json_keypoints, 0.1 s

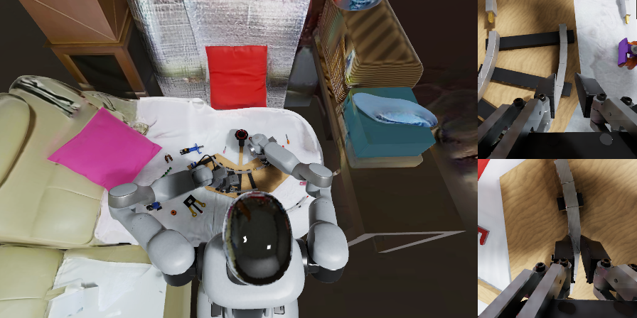R 582 -130 66, 6 -18 -98, -86 -51 4, 12. L 421 29 115, 8 -59 -80, -99 -16 2, 24. Camera -80 34 1396, 47 -1 -88, -2 -100 -1
{"right": {"points": [574.3, -108.1, 183.5, 595.6, -121.6, 65.1, 568.1, -137.8, 66.3]}, "left": {"points": [411.6, 100.4, 211.4, 399.1, 26.0, 115.5, 442.7, 32.9, 114.6]}}

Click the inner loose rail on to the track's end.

{"right": {"points": [575.3, -108.7, 184.0, 592.0, -125.3, 65.9, 574.8, -135.4, 66.6]}, "left": {"points": [417.1, 94.8, 201.8, 400.4, 21.9, 105.4, 444.6, 26.5, 104.4]}}
